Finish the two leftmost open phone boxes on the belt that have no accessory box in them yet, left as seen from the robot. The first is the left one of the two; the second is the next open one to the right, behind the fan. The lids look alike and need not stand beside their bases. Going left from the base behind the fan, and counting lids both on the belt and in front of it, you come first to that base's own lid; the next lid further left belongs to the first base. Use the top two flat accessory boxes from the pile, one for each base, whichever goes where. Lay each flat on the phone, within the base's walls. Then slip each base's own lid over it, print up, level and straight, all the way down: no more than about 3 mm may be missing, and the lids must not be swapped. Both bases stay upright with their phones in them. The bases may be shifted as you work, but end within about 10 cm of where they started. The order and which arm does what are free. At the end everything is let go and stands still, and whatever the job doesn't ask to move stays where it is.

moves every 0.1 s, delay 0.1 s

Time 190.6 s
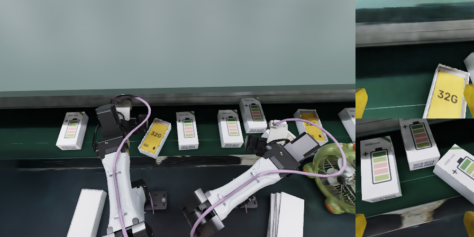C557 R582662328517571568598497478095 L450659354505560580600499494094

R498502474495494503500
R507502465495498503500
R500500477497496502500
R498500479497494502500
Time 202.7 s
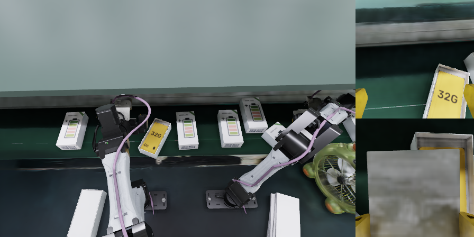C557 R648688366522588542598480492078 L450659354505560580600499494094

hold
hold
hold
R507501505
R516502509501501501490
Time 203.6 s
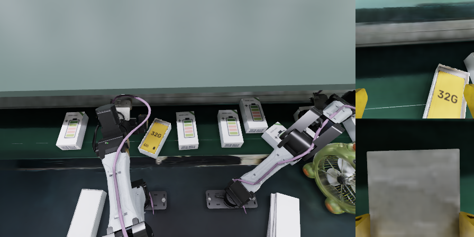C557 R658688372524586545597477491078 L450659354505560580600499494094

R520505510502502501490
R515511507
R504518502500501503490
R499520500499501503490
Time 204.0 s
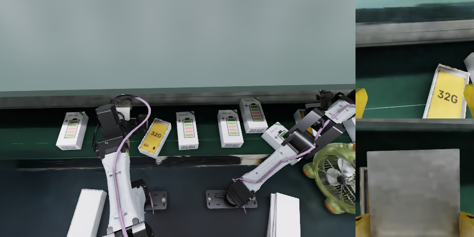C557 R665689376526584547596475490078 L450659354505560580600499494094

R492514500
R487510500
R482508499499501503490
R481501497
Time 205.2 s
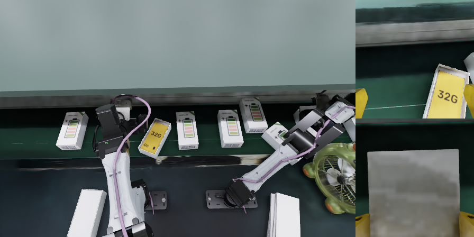C557 R660693376518586548598484492078 L450659354505560580600499494094

R489510491497500513490
R489508488496500511490
R490507488496500508490
R492506489497500507490
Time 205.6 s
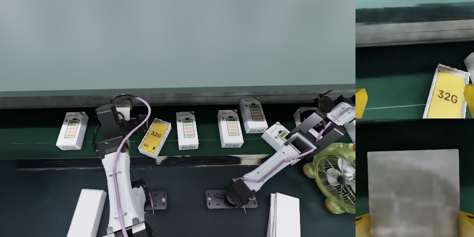C557 R661695374510587548599494491078 L450659354505560580600499494094

R494506489497500506490
R496505490497500505490
R496505491497500505490
R496505491497500504490
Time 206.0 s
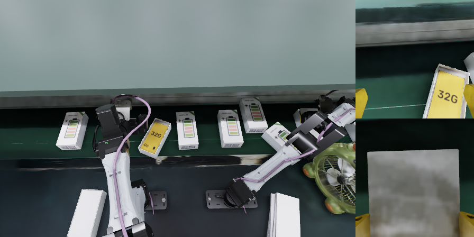C557 R661695373508588548600496492078 L450659354505560580600499494094

R496505491497500504490
R496505492496500503490
R496505492496500503490
R496505491496501503490
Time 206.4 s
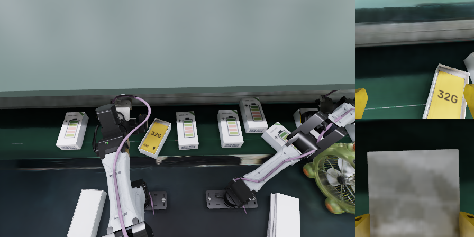C557 R661695373507587548600497492078 L450659354505560580600499494094

R496505492497501503490
R497505493497501502490
R497505493497501502490
R497505493497501502490
R497504493497501502490
R497504494497501502490
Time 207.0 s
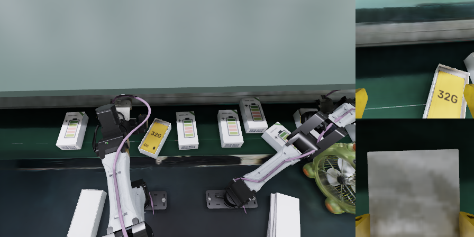C557 R661695373506588548600497492078 L450659354505560580600499494094

R498504495498501502490
R497504495498501502490
R497504496
R499502498
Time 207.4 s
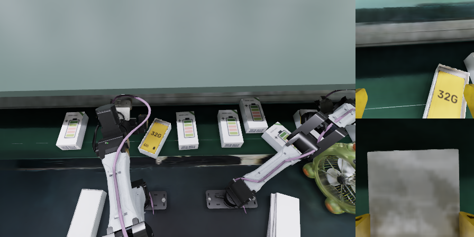C557 R660695371505589546600498492078 L450659354505560580600499494094

hold
R500501503
R500501502
R500501502
R500501502
R500500502
R500499503
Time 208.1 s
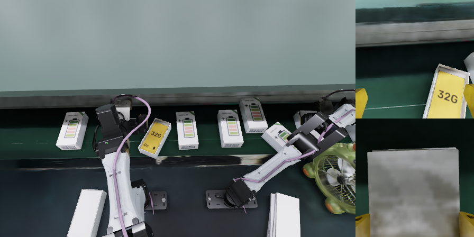C557 R660696371505589545600499492078 L450659354505560580600499494094

R500499502
R500499502
R500499502501500500517
R500499502501500500517
R500499502501500500516
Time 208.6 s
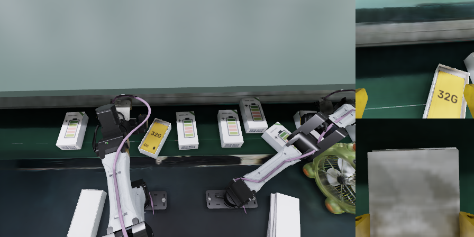C557 R660696371504589545600500492085 L450659354505560580600499494094

R503500502
R503500502
R503500502
R503500502
R503500502
R503500502
R503500501
R503500501
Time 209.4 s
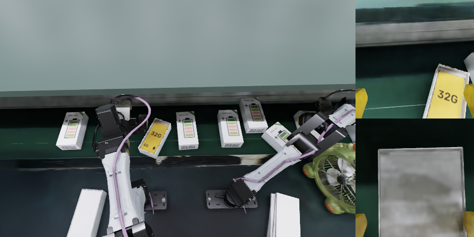C557 R659696371503589546600501492093 L450659354505560580600499494094

R503500501
R503500501
R502500501
R502500501
hold
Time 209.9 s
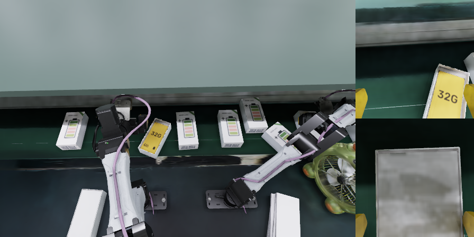C557 R660696371504589545600500491093 L450659354505560580600499494094

R499497502
R499496503
R498496503
R498496503
R492479500502495498500
R486461498502492495500
R474458491502488493500
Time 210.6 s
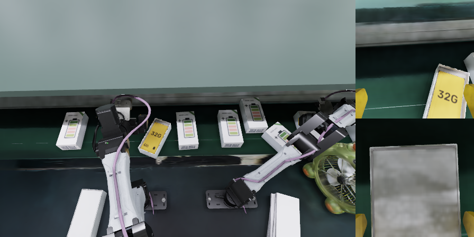C557 R660697370505590544600499492093 L450659354505560580600499494094

R464456484502486491500
R465460483503486491500
R468466485503485490500
R469474486503483490500
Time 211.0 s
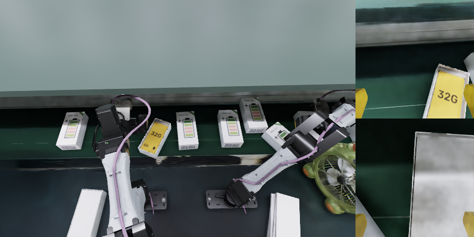C557 R650690365503590543600497501093 L450659354505560580600499494094

R466480484502483492500
R464479483502483492500
R464478482502482491500
R464478482501482492500
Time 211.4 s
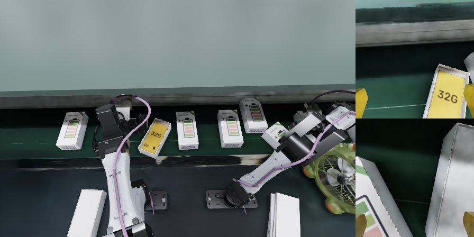C557 R638688358500591542598492517093 L450659354505560580600499494094

R463480482501481492500
R461484480501481492500
R461488480500482493500
R468489484501483493500
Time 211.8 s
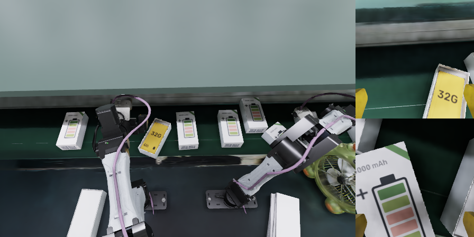C557 R627685352499591542594487532093 L450659354505560580600499494094

R476490489502484492500
R477493489502484492500
R478494489502484491500
R485492494503488492500
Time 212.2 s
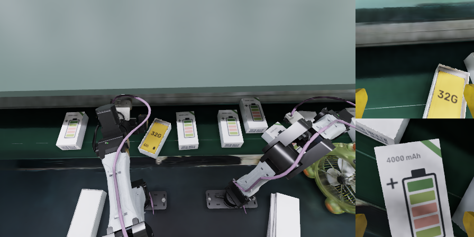C557 R620685348497591541589483543093 L450659354505560580600499494094

R491496498503491494500
R495500501502493496500
R495503501501494498500
R494504501501495499500
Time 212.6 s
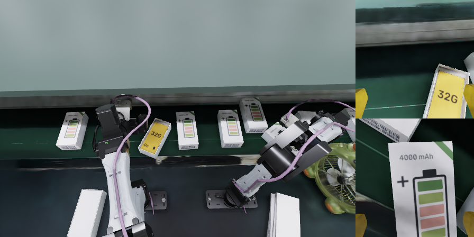C557 R616686346498591542583479551093 L450659354505560580600499494094

R494506501501496499500
R493509500500496500500
R493509501500496501500
R494507501500496501500
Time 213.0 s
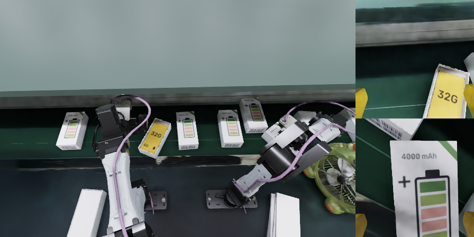C557 R616688346498591542582477553093 L450659354505560580600499494094

R494505501500497501500
R493503501
R493501501
R493501501
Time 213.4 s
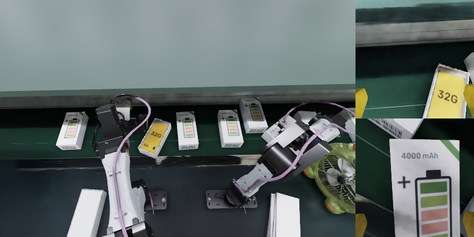C557 R616689346498591542581477554093 L450659354505560580600499494094

R493501500
R494501500
R496500500
R497498500
R498498500
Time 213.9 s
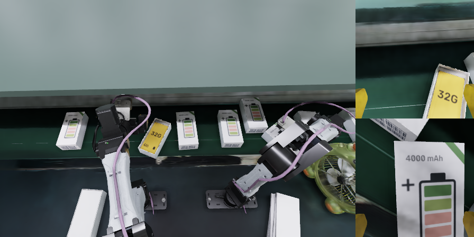C557 R615690346496591541580478555093 L450659354505560580600499494094

R499498500
hold
R500498500
R500498500
R500498500
R500498500
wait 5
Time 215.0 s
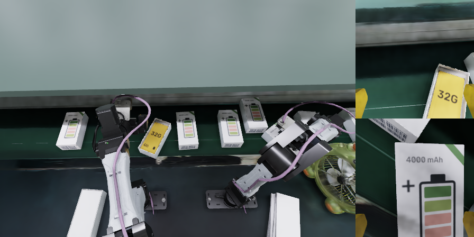C557 R615689346496591542580478555093 L450659354505560580600499494094

R505505504501500498500
R511511508502501497500
R512513510502501497500
R514515510
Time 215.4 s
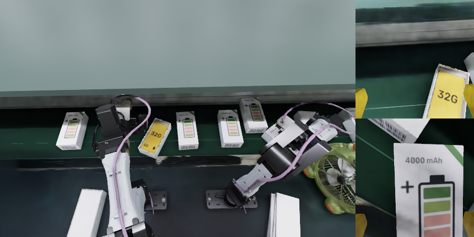C557 R615690347497591542580477556093 L450659354505560580600499494094

R513515508500501501500
R512515507498501503500
R512512507497501505500
R514507509496501505500
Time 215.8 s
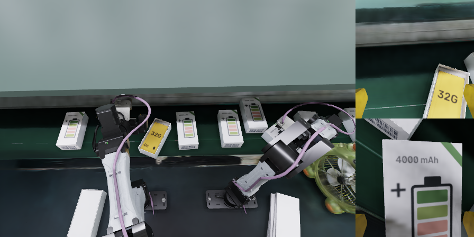C557 R617693348498590543579476556093 L450659354505560580600499494094

R512506508494501508500
R508509505492501511500
R507511504491502511500
R506512503492502510500
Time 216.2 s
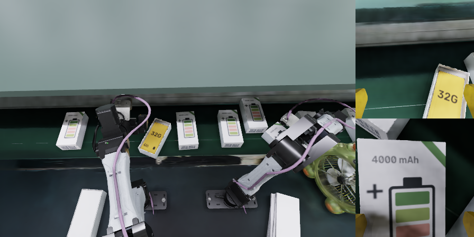C557 R622693352493591540580481557093 L450659354505560580600499494094

R504511501493502508500
R503512499494501506500
R502515498495501505500
R502516498496501504500
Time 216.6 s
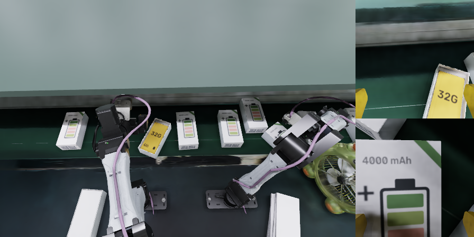C557 R624694353488592537581487557093 L450659354505560580600499494094

R502518498496501504500
R501521497496501504500
R501523497496501504500
R501523497496501504500
R501523497496501504500
R501523497496501504500
R500523497496501504500
R500522496495501504460
